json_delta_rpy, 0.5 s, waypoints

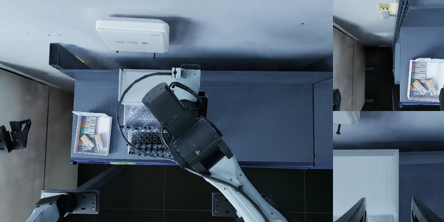R 359 -86 276, 55 -4 -83, -2 -100 4, 45. L 276 355 301, 46 1 -89, 1 -100 0, 98. Camera 266 -53 900, 8 2 -100, 1 -100 -2

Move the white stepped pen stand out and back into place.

{"right": {"position": {"x": -5.8, "y": -3.1, "z": 5.3}, "rotation": {"roll": 1.4, "pitch": -0.4, "yaw": 1.0}, "grip": 0.47}, "left": {"position": {"x": 0.0, "y": -0.1, "z": 0.2}}}
